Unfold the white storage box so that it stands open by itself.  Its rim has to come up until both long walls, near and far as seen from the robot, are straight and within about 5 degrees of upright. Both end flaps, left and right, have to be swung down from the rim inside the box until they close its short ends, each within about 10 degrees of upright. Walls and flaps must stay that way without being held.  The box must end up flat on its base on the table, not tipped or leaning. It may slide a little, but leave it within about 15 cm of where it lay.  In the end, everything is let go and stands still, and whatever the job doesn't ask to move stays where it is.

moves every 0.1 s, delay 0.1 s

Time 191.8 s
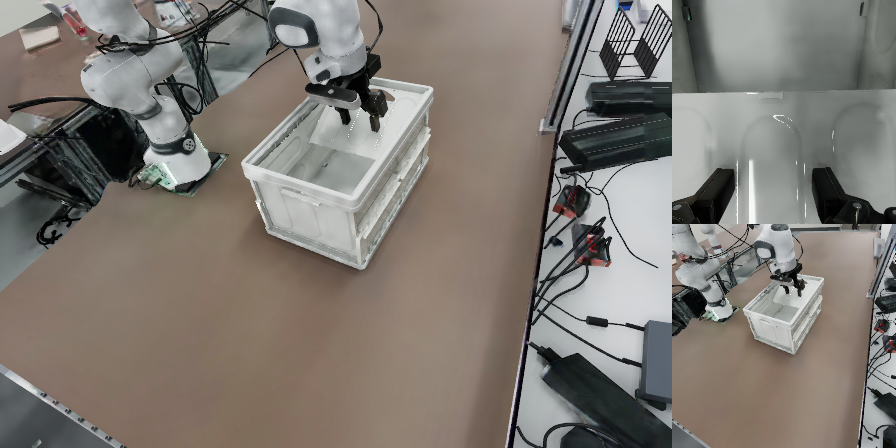C548 R502648459511597520413500549062e392523468

R509524515509500495500
R510524518509500495500
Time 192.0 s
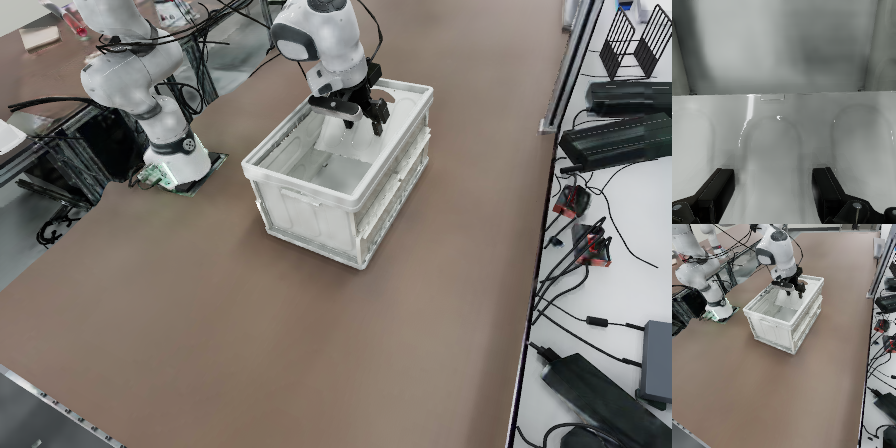C548 R504652461514596526413499549062e395524466

R513521522510500494500
R513519522509499494500
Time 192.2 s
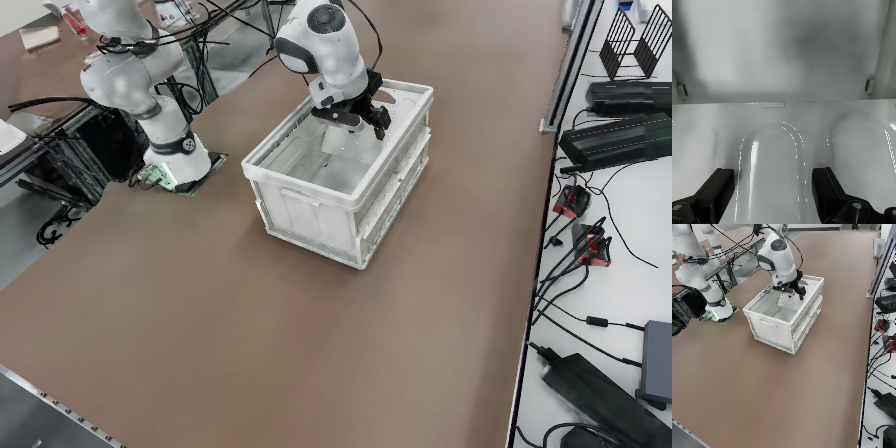C548 R506657465517593532413499549062e398526464

R512514519506499496500
R511508518505500497500
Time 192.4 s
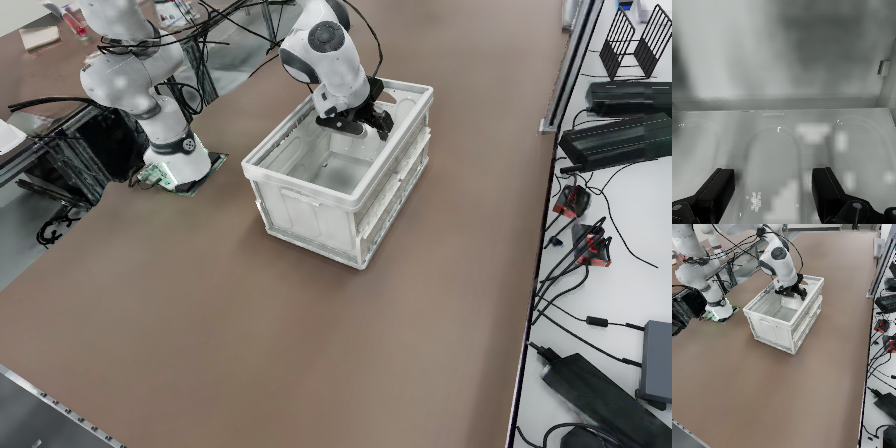C548 R508661469521590537413500549062e401528462

R511505518505500497500
R509506514504500498500
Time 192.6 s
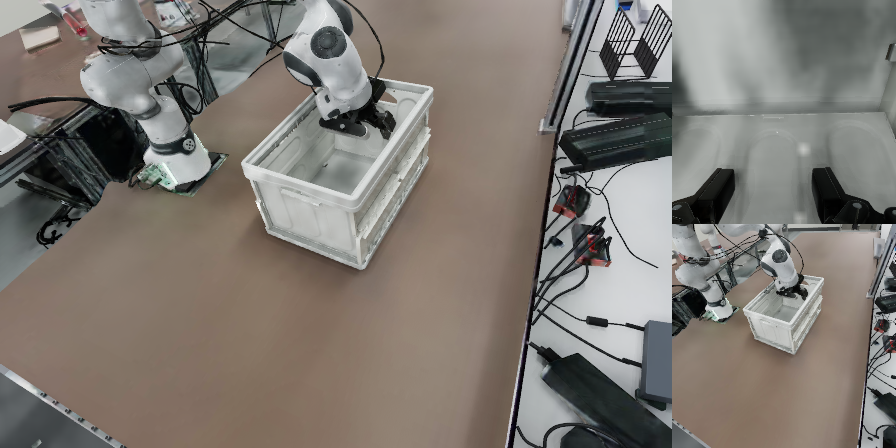C548 R510662473522589540413500549062e403529461

R507504509
R506502508
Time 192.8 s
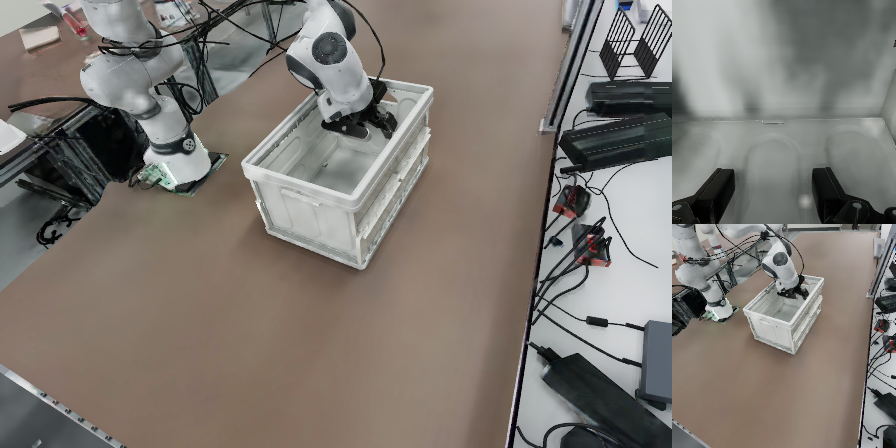C548 R511664476523588542413499549062e404530460

R505501508501500499500
R505502508
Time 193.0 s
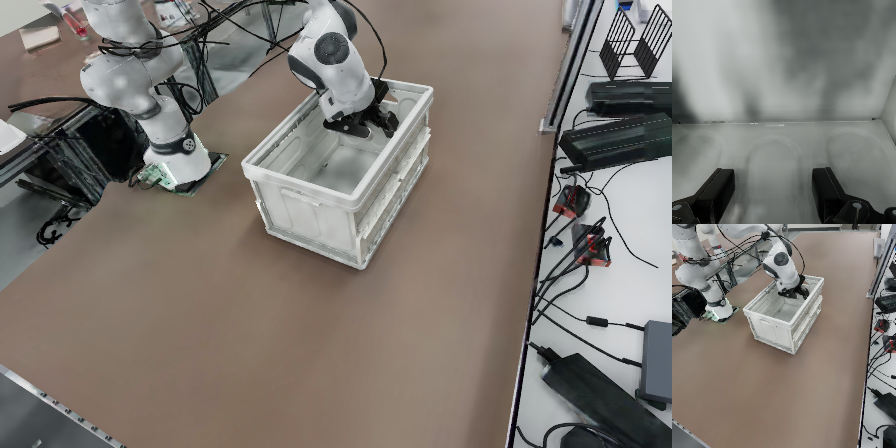C548 R512664477523587543413500549062e405531460

R505502508
R505502508
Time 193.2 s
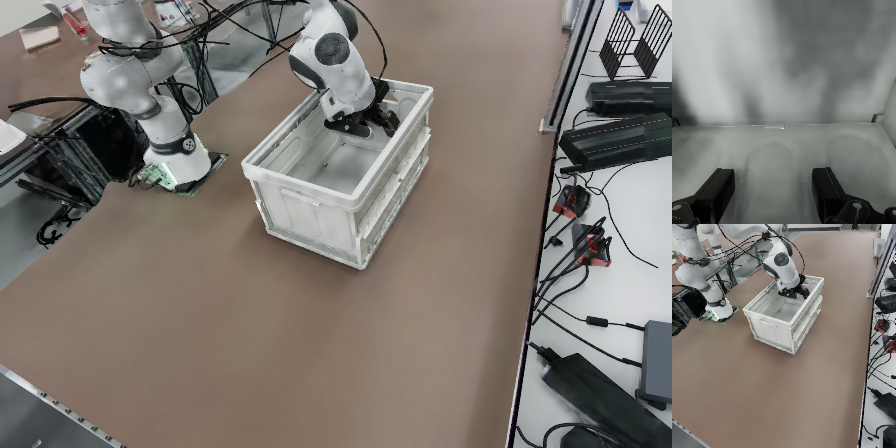C548 R513664478524587543413500549062e406531460

R505501508
R504501505
